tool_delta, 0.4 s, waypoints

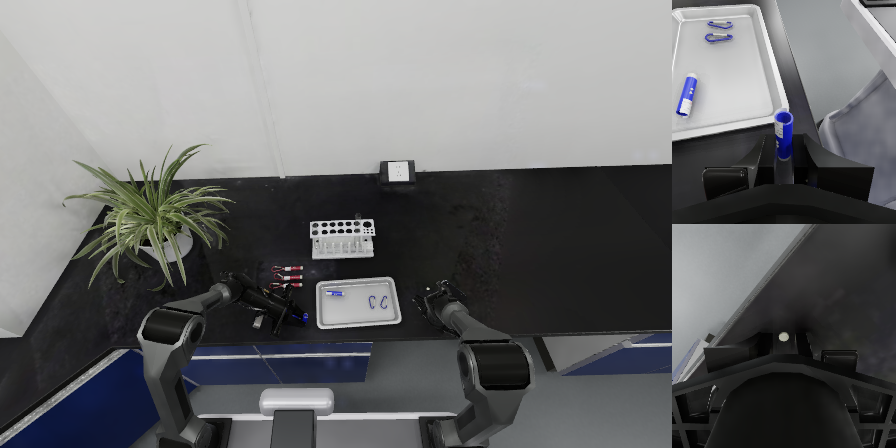R 278 906 354, 20 96 18, -67 0 74, 20. L -130 876 351, 74 65 -16, -17 -5 -98, 12. Camera 921, -2 77 63, 100 3 0

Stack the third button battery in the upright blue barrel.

R500500493502502500484 L500500500500500500488
